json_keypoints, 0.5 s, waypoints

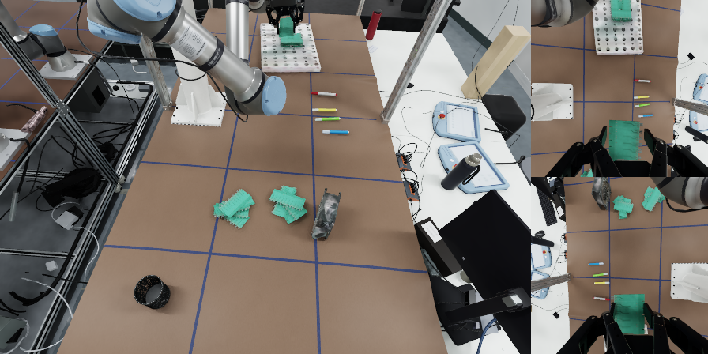R 432 -55 464, 13 5 -99, -99 2 -12, 59. L 433 38 472, 13 -5 -99, 99 -1 13, 75. Camera 419 -1140 1004, -3 57 -82, 100 7 1
{"right": {"points": [416.5, -61.1, 583.1, 471.0, -55.8, 469.1, 392.2, -54.6, 459.2]}, "left": {"points": [416.6, 44.4, 591.0, 479.6, 37.5, 478.6, 385.5, 38.4, 465.9]}}

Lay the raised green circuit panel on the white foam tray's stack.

{"right": {"points": [415.8, -61.3, 582.3, 453.9, -55.7, 466.3, 408.0, -55.0, 460.5]}, "left": {"points": [412.4, 40.2, 581.7, 477.2, 32.6, 470.9, 386.2, 30.8, 456.2]}}
